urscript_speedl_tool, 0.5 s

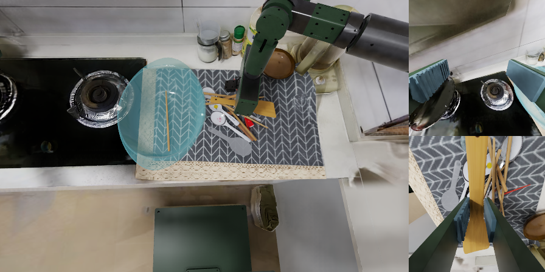R 124 549 273, 1 100 -1, 18 0 98, 21. L -366 263 220, -5 36 93, 95 31 -7, 86. Camera 682, 3 96 29, 100 -3 0

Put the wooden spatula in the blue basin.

speedl(in_tool([0.053, -0.015, -0.009, -0.02, 0.00, -0.19]), a=5) # right
rq_move(255) # right
speedl(in_tool([0.000, 0.000, 0.000, 0.00, 0.00, 0.00]), a=5) # left
rq_move(0) # left
